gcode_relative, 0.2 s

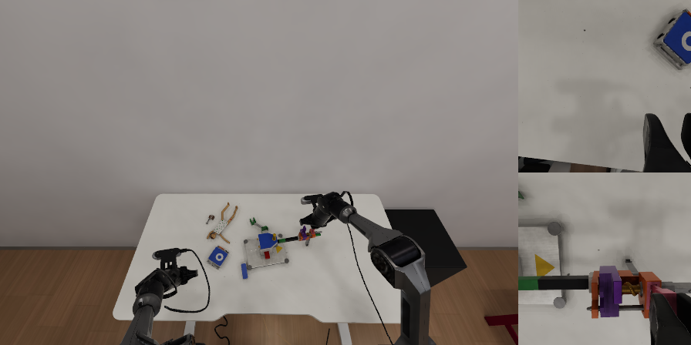R 421 -130 167, 14 5 -99, 18 -98 -2, 9. L 223 360 186, 41 0 -91, 15 -99 7, 20. Camera -49 76 1019, 67 2 -75, 1 -100 -2

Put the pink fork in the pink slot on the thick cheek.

T1 G91 G1 X-0.7 Y-1.3 Z-0.9 A0.5 B-2.0 C-0.1 S0.0
